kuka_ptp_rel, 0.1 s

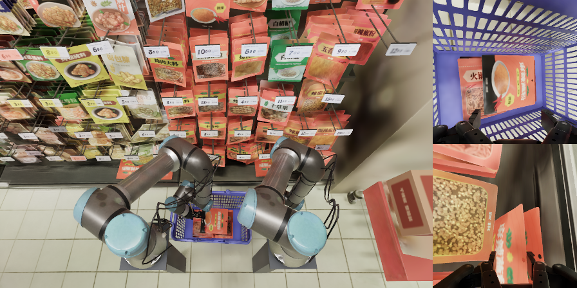R joints 61 29 68 -72 76 78, 553 -350 253, 89 -23 -40, -41 0 -91, 48. L joints 57 26 71 -20 113 -29, 260 125 207, -5 -44 -90, -10 -89 45, 88. Camera -143 -10 1857, 50 1 -87, -1 -100 -2

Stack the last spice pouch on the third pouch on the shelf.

R: PTP_REL {A1 -1.42, A2 -0.19, A3 2.32, A4 -1.94, A5 -1.31, A6 -0.64}
R: GRIP(48.0)
L: GRIP(87.4)
